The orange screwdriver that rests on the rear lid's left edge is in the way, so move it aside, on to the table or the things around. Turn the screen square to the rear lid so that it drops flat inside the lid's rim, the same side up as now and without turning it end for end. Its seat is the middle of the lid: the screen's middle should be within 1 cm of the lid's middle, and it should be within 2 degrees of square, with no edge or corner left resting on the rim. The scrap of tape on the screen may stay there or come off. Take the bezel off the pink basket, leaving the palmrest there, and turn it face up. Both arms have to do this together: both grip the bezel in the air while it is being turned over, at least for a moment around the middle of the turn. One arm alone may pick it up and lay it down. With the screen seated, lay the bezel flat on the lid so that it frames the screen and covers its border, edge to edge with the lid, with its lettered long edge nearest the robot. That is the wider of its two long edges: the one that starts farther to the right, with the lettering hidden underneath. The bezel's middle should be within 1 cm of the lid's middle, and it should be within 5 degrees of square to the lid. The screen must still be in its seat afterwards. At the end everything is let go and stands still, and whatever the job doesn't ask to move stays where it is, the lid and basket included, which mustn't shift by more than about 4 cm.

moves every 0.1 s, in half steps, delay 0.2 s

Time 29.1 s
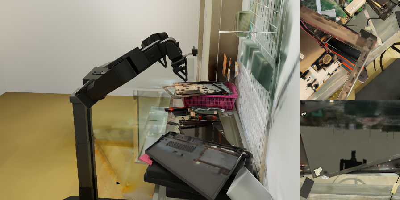C520 R546614638545589495489500401099e465588597 L534621724535587464429500430100e497606811

B521497500
B521497500
B516498500
B510498500
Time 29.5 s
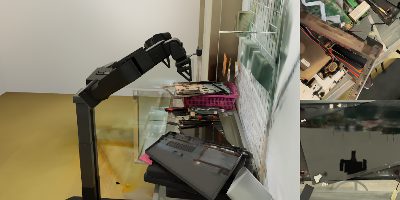C520 R551614637545589495489500401099e470588596 L539621723535587464429500430100e501606811

B505499500
hold
hold
hold
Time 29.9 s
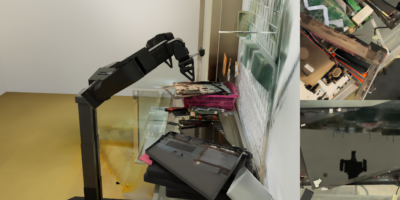C520 R553614637545589495489500401099e474588596 L541621723535587464429500430100e504606810

R510518515500498504500
R517536530501496506500
R525554546501494508489
R525562548501494510489e535496533
R520550542501494508495e525488532
R523542532496498504493
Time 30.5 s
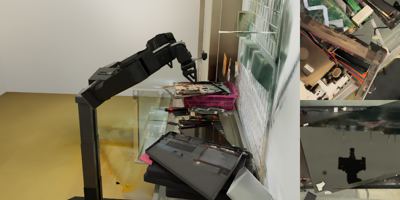C520 R557624646541591498493501400088e479588600 L541621723535587464429500430100e504606810

R524544538501496506493
R524558544501494510500
R525562548501494510493e542510536
R525554546503496508493e538508536
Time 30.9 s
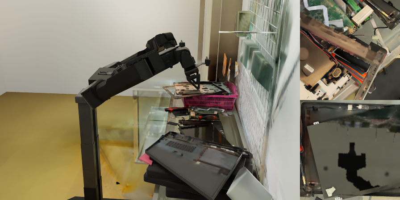C520 R562632652538592497496498400081e485589606 L541621723535587464429500430100e504606810

R528552537499496506500
R528560539501496508492
R526564542501496510492
R524558544501496508500
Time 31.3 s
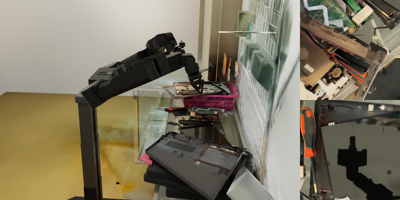C520 R567642661535594499500499400069e493592613 L541621723535587464429500430100e504606810

R524556544501496508493
R524556544503496510493
R524552540503498508500
R517536524
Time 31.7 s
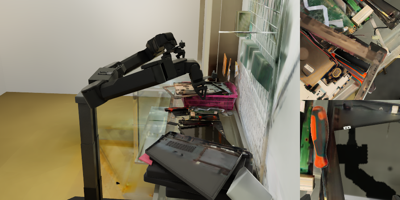C520 R573654671530596500504499400058e502597620 L541621723535587464429500430100e504606810

R512526519500498504495
R514524517500498504495
R512526519
R510528517500500504500
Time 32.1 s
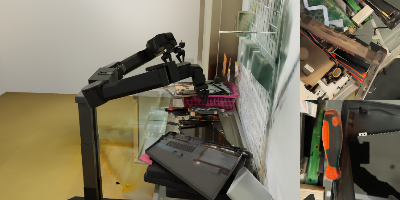C520 R575659675528596501505499400053e506601625 L541621723535587464429500430100e504606810

R507522511
R507516507500500502500
R505516506
R507516507500498502500
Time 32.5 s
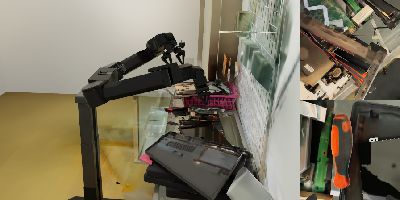C520 R577662678527596501506500400053e508603628 L541621723535587464429500430100e504606810

R505518508
R505518508500500504500
R504514504
R502508500
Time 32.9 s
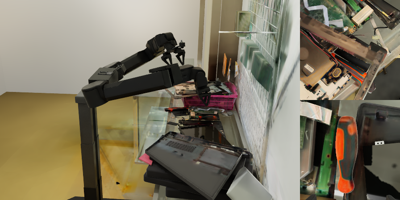C520 R578663679526597502507500400053e509604629 L541621723535587464429500430100e504606810

R500506498
R500506498
R500506498
R500506498
R500506498
R500504498
hold
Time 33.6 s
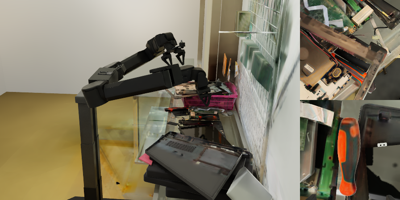C520 R578664680525597502507500400053e510605630 L541621723535587464429500430100e504606810

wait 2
R506526501
R511548505
R511566507
R511560509
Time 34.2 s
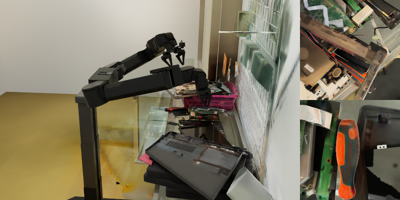C520 R579669679525597502506500400053e511607630 L541621723535587464429500430100e504606810

R511542505
R510530503
R510524501e510528501
R506524501e508526499
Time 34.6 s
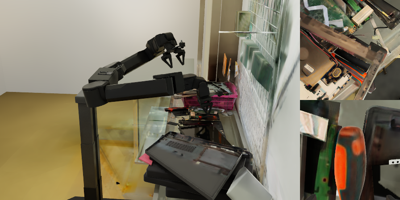C520 R581679680524597502507500400053e514614631 L541621723535587464429500430100e504606810

R501520510
R505506508
R505498508
R503502508
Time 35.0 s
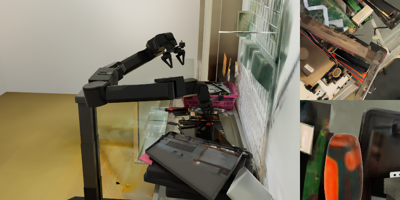C520 R582684679524597500507499400053e515618632 L541621723535587464429500430100e504606810

R503508510
R505510510
R503506510
R503498506
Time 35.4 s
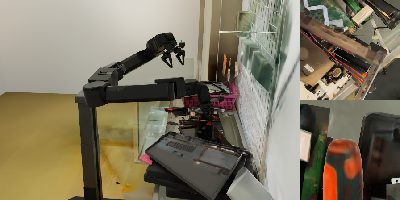C520 R583686680524597501507499400053e516619632 L541621723535587464429500430100e504606810

R501494506
R501494506502500498460
R501494506502500498460
R499494508502500500463
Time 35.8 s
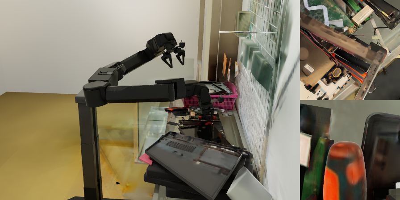C520 R583687680524597501506499400033e516619632 L541621723535587464429500430100e504606810

R499494506502500500472
R501494506502500498472
R500496504500500500472
hold
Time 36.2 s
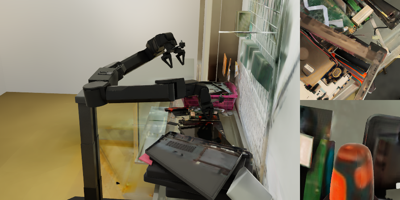C520 R583686680525597501506500400029e516619632 L541621723535587464429500430100e504606810

hold
hold
hold
hold
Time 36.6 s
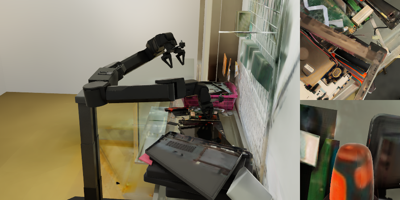C520 R583686681525597501506500400029e516619633 L541621723535587464429500430100e504606810

R500486496
R499470494500498500490
R493458489500492498490
R486448479500488496490
R469458471502480498490
R458470464502474498490
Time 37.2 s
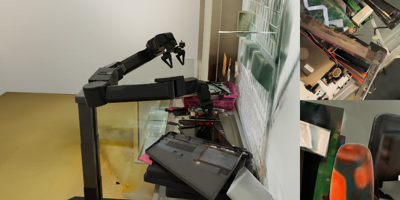C520 R581680681524597503512500401029e514616630 L541621723535587464429500430100e504606810

R448478461500470498490
R443480467500464500490
R441482468500464500490
R442486464498466498490
